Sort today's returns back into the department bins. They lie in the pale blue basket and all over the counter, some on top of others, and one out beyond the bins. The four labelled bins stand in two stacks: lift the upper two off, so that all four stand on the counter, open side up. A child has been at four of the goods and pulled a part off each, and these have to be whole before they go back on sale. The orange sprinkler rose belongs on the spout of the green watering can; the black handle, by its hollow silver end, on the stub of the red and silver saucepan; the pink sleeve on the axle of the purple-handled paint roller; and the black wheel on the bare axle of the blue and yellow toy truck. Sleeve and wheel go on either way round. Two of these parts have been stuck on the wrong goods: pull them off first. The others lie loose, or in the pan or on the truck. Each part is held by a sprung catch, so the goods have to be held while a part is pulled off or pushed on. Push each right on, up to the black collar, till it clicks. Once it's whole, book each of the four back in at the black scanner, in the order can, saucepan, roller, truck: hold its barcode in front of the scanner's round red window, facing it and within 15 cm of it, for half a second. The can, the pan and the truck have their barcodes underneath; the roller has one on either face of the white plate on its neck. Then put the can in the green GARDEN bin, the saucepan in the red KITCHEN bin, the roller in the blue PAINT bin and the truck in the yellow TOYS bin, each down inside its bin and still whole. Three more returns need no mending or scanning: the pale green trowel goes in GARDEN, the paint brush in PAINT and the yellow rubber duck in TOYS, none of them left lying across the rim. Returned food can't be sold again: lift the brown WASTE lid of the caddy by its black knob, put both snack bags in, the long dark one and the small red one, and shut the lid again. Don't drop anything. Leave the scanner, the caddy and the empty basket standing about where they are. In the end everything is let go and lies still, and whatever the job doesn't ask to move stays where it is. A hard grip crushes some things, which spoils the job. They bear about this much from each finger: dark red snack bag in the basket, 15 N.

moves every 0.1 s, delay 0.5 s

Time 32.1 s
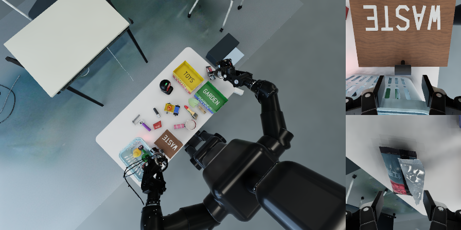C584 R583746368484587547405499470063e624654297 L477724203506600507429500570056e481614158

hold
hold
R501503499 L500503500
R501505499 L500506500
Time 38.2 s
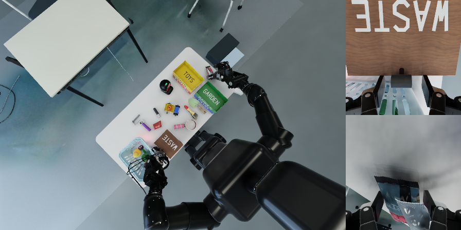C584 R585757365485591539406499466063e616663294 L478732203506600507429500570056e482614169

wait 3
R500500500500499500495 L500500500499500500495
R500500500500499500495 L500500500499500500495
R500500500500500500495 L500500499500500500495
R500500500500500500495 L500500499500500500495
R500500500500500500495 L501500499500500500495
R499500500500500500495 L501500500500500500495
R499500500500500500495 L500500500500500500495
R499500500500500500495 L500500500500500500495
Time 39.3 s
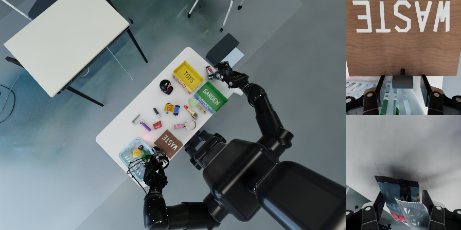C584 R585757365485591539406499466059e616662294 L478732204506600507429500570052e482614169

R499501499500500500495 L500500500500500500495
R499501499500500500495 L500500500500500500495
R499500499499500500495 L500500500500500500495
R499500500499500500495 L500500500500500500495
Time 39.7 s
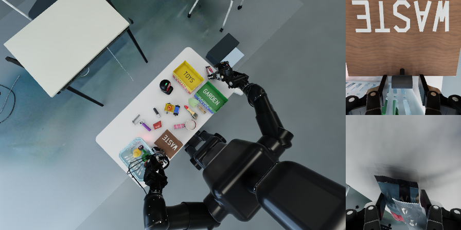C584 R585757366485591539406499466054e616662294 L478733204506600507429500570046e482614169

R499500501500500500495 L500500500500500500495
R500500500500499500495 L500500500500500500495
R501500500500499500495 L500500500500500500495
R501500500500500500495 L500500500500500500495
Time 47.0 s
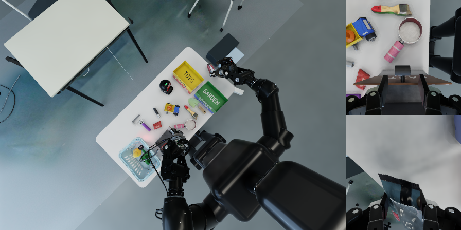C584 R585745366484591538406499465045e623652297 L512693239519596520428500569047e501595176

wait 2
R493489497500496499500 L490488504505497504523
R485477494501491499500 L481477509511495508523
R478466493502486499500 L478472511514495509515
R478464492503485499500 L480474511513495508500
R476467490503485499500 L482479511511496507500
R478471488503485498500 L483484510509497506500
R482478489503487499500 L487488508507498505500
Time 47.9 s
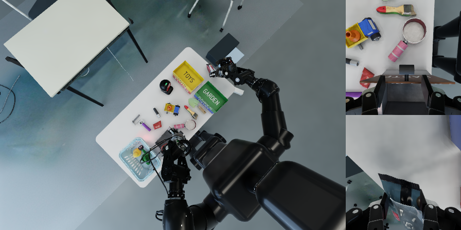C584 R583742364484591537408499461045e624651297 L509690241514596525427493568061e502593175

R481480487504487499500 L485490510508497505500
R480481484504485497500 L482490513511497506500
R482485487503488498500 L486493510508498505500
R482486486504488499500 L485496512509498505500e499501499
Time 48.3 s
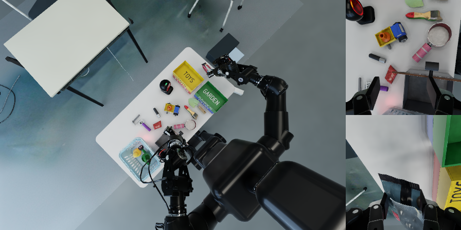C584 R573730360478591536418503443045e626643298 L501681245501591541425474560070e503590166

R480486482505485498500 L481497518512497506500
R482487485503488498500 L486501512509497505500
R482488485503488498500 L488504512509498505500
R478488481505485498500 L484505516512497506500
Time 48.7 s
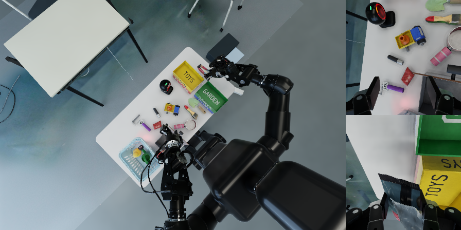C584 R564722354473589536431508428045e627638298 L495677250492585552425461553070e502590164

R481490482504488498500 L487506511508498504500
R482490482504488498500e492489499 L496507502
R478489480505485498500e490487499 L500503500
R479489483504488499500
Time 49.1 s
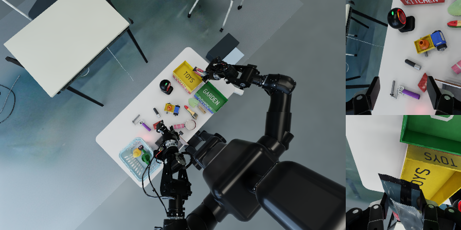C584 R557716349469588535445514418045e626635298 L488674256483575564427447543070e501591164

R480489483505488498500
R479489480506485497500
R481491481504488499500
R482491482504488499500
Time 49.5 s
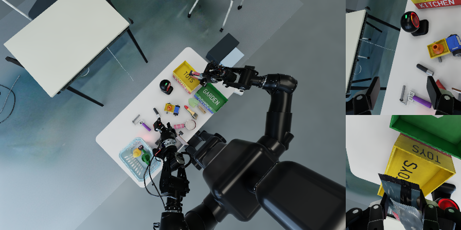C584 R549712341465587535461520410045e624631298 L484675260478568570429440536070e499593166

R480490479506486498500
R482491481505488498500
R482492480505488498500e487487496
R479490478506486498500e484485495
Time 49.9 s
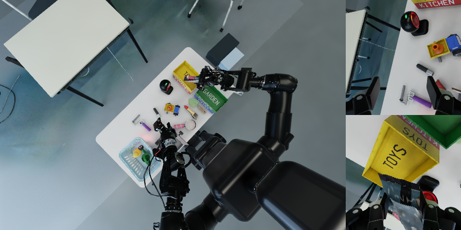C584 R540707334460585534479527406045e620628297 L484675260478568570429440536070e499593166

R480489481505488499500
R481489481505488499500
R480490478507485498500
R482491480505488498500
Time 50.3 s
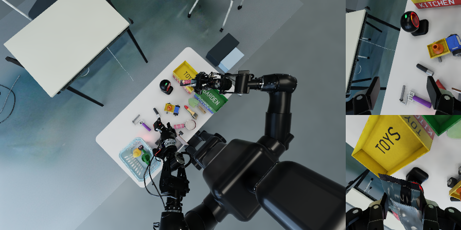C584 R533704327457584533495534406045e617626296 L484675260478568570429440536070e499593166

R483492480505488498500
R480490478507486498500
R483492480505488499500
R483492480505488499500
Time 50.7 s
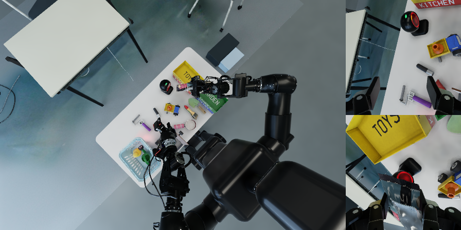C584 R525699319453582531513542410045e612621295 L484675260478568570429440536070e499593166

R481490478507486498500e483487490
R482491479506489499500e485488490
R482490480507489499500
R480490477507486498500
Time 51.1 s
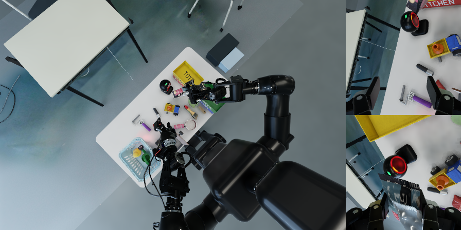C584 R517695311449581529529548417045e607618292 L484675260478568570429440536070e499593166

R483491480506488499500
R483491481506488499500
R481491477507486499500
R483491480506489499500
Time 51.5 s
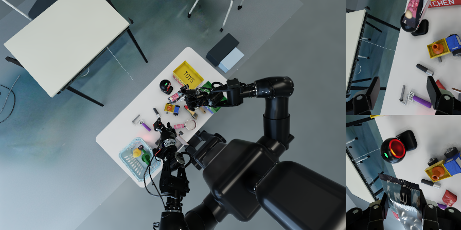C584 R509691303445579527543554427045e601614289 L484675260478568570429440537070e499593166

R485492480506489499500
R484491480507488499500
R484491480506489499500
R491496489504494500500
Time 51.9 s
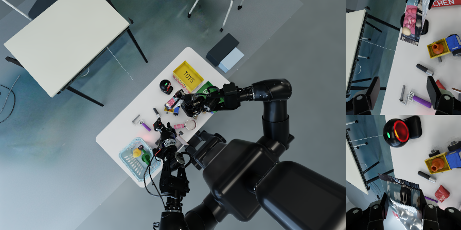C584 R502687294442578523556559441045e596611285 L484675260478568570429440537070e499593166

R493497492503495500500
R493497491503494499500
R492496491504495499500
R494497493503496500500
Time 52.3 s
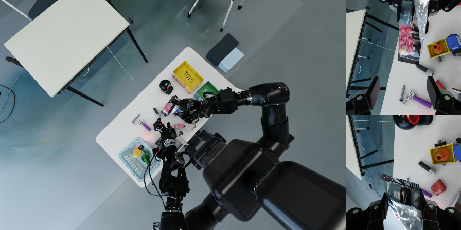C584 R495683285439577520565563456045e591609281 L484675260478568570429440537070e499593166

R496498494502496500500
R496498496502497499500
R496498496502497499500
R496498495502497500500
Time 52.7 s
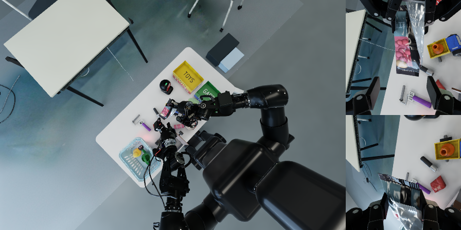C584 R491681281438576519568564465045e589608278 L484675260478568570429440537070e499593166

R497499496502497500500
R498500498
hold
R501501502
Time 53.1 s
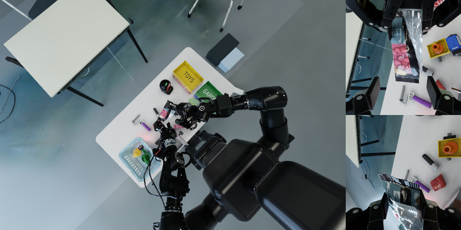C584 R489680278437576518570565470045e587607277 L484675260478568570429440537070e499593166

R501501502
hold
hold
hold
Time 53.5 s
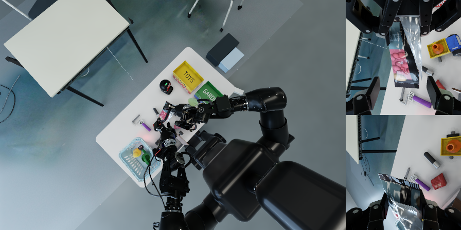C584 R488680276436575517570566473045e586606276 L484675260478568570429440537070e499593166

L500503501501498499500
L500505503502497499500
L500508503502497499500
L500508503501497498500
L500508503501497498500
L499504503
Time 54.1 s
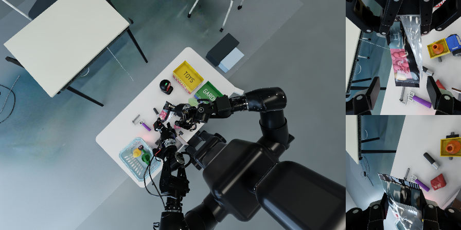C584 R488680277436575517571566473045e586606276 L484675260478567570429440536070e499593167

L499504503
L498504504501499499500
L498505505502498499500
L498506505
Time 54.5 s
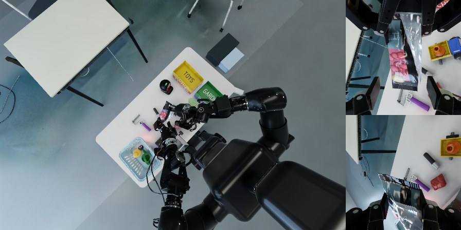C584 R488680277436575517571566473045e586606276 L484678261476566571426440531070e498595169

L499506505
L498504504500499500500
L498503504
L498504505
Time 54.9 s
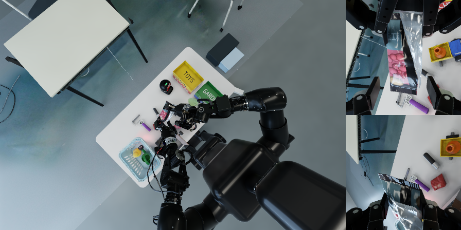C584 R488680277436575517571566473045e586606276 L484680263476565572425440529070e497596171

L497504506
L497504506
L497505506
L499504504
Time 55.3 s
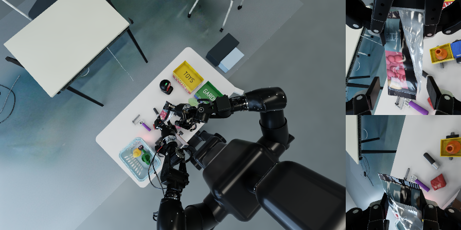C584 R488680277436575517571566473045e586606276 L483682264475565572425440528070e497597174

L499502502500500500495
L499499501500500500495
L499499501500499500495
L499499501501499500495
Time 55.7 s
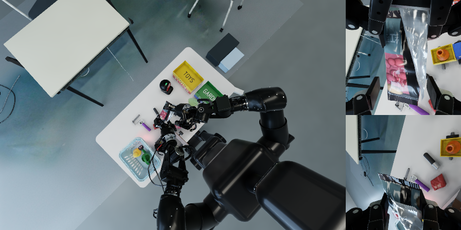C584 R488680277436575517571566473045e586606276 L482684266475565572425440528070e496599176

L499498501501500500495
L500500500500500500495
L499500499500500500495
L499500500500500500495
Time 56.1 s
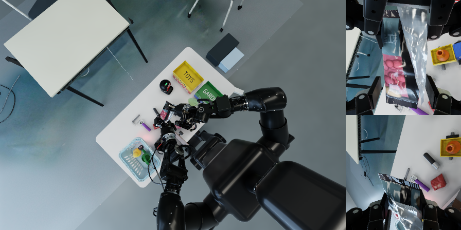C584 R488680277436575517571566473045e586606276 L482685267475565572425440528066e496600177

L499500500500500500495
L500499500500500500495
L500500500500500500495
L500500500500500500495
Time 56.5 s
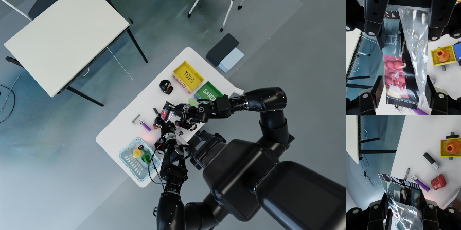C584 R488680277436575517571566473045e586606276 L482684267475565572425440527060e496600177

L500500500500500500495
L500500500500500500495
L500500500500500500495
L500500500500500500495
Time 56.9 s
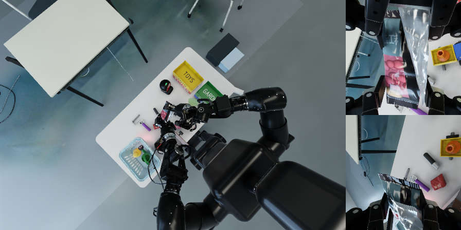C584 R488680277436575517571566473045e586606276 L482684267475565572425440527053e496600177

hold
hold
hold
hold
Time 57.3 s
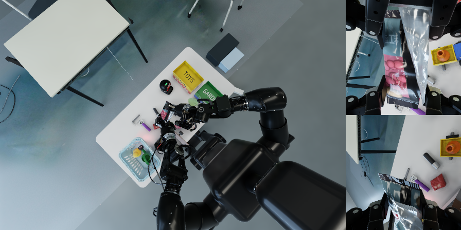C584 R488680277437575517571566473045e586606276 L482684267475565572425440527047e496600177

hold
L500500500500500500495
L500500500500500500495
L500500500500500500495
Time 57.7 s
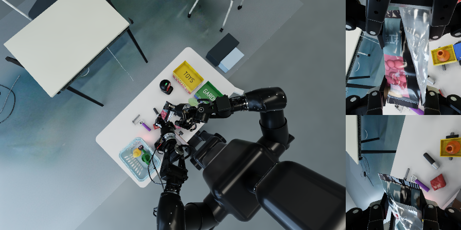C584 R488680277437575517571566473045e586606276 L482684267475565572425440527044e496600177

L500500500500500500495
L500500500500500500495
L500500500500500500495
L500500500500500500507
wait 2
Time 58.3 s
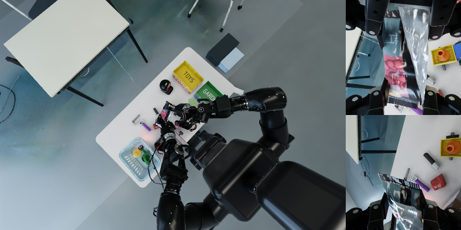C584 R488680277436575517571566473045e586606276 L482684267475565572425440527041e496600177

hold
R500500499500500500522
R500500499500500500522
R500500500500500500516
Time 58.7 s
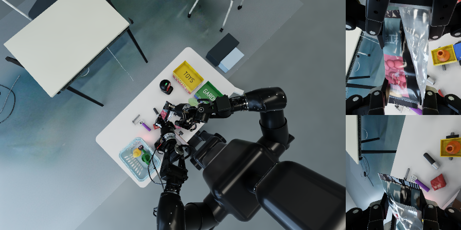C584 R488680277436575517571566473045e586606276 L482684267475565572425440527040e496600177

hold
hold
hold
hold
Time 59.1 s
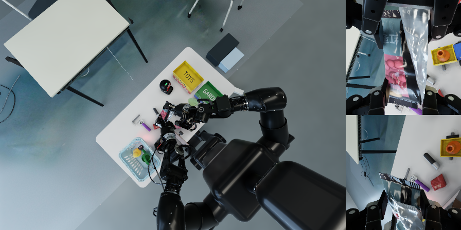C584 R488680277436575517571566473057e586606276 L482684267475565572425440527040e496600177

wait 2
R508488496
R516476492
R519467492
R513476496
R513477496
R517474493
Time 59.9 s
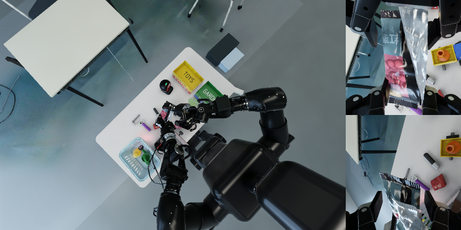C584 R489679276437575517571565473066e587606276 L482684267475565572425440527040e496600177

R519467491
R512477495
R517482500498503500495
R527484503496506499495e526487496
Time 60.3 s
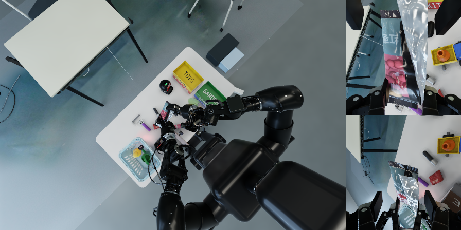C584 R495670274437575517571565473066e594600275 L482684267475565572425440527040e496600177

R519486502498504501495e520489495
R518498510496508501495 L499501493498506500500
R526510516492512500495 L499502486496512501500
R523510516493511499495 L496500486497509501500
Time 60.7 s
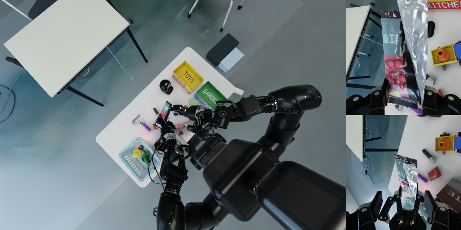C584 R502661271437576517571565473066e601595274 L482684267475565572425440527040e496600177

R523513516493511499495 L497500487497510501500
R525517517492513499495 L499501484496514501500
R521516515493511499495 L496500487497510501500
R520516515493511499495 L496499488498509501500
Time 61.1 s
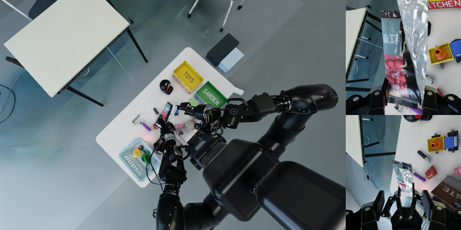C584 R510658273438577518567563462059e609592274 L483685265479566572427441534040e495599175

R524519517492514499495 L498500485497513501500
R521517515493511499495e512502503 L496499487497510501500
R520517514493511499495e512502502 L495499487497510502500
R522517517493514500495 L498500485497513502500
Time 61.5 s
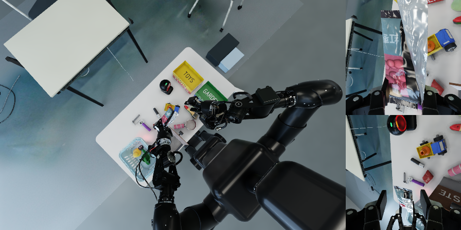C584 R520663279442579520560558445053e616595278 L482687259491571570435442549040e494598169

R520516514494511500495 L496500487497510501500
R521518514494511499495 L496500487497510501500
R524520515492514499495e512504502 L497502484496513502500
R521518513494511499495e509501500 L497502487497510501500
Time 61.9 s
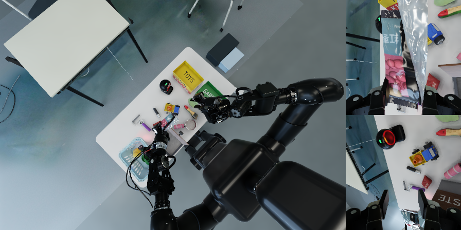C584 R528670285446582520551551431047e621597281 L482687254501574567445444562040e492598165

R519515513495511500495 L497503487497510501500e495504494
R522518514493514500495 L498504483496513502500
R520517512494512499495 L497503487497509501500
R520518512494512499495 L497505487497510502500
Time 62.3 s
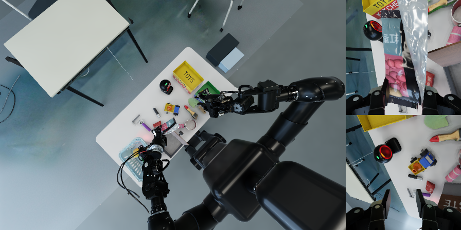C584 R536676291450584522538544419041e625600283 L482688248511578562459447574040e491599162

R524521514493514500495 L499507483495513502500
R521518511494511500500 L498506487496509501500
R520518511494512500500e508504501 L498508489496510502500e503499512
R523521513493515500500e508505501 L500512485495514503500e504499516
